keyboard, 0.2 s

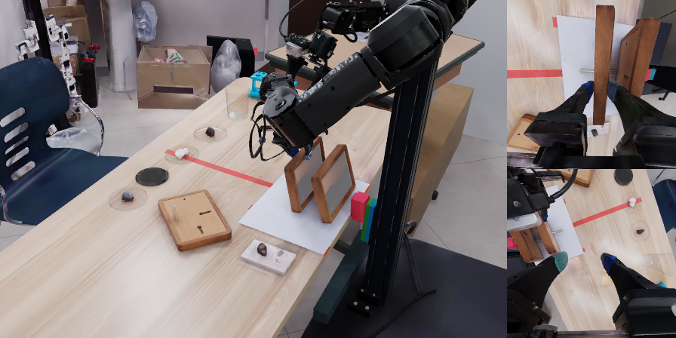R 116 592 1231, -45 84 -32, -64 -5 77, 55. L 125 682 1077, 34 93 16, 85 -24 -47, 22. Camera 794, 1 56 83, 100 -2 0

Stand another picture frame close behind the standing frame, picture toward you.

L> d2 r4 w2 i1 l1 x22
